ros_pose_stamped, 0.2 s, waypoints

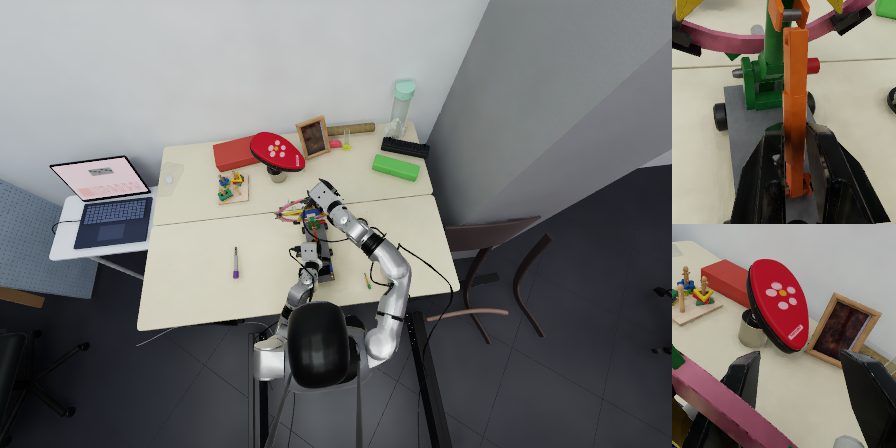R 472 -3 259, 84 50 -23, 55 -77 32, 47. L 354 16 82, 92 -16 -37, -13 -99 10, 11. Camera 45 -41 994, 38 -2 -93, -9 -100 -2
right_pose: {position: {x: 0.4723, y: -0.0029, z: 0.2589}, orientation: {x: -0.711, y: -0.332, z: -0.617, w: 0.063}}
right_gripper: {position: 0.0466}
left_pose: {position: {x: 0.3544, y: 0.0164, z: 0.0816}, orientation: {x: 0.826, y: -0.026, z: 0.557, w: 0.079}}
left_gripper: {position: 0.0115}

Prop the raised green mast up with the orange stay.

right_pose: {position: {x: 0.4719, y: -0.0049, z: 0.2605}, orientation: {x: -0.708, y: -0.329, z: -0.622, w: 0.064}}
right_gripper: {position: 0.0465}
left_pose: {position: {x: 0.3547, y: 0.0154, z: 0.0807}, orientation: {x: 0.835, y: -0.025, z: 0.544, w: 0.081}}
left_gripper: {position: 0.0000}
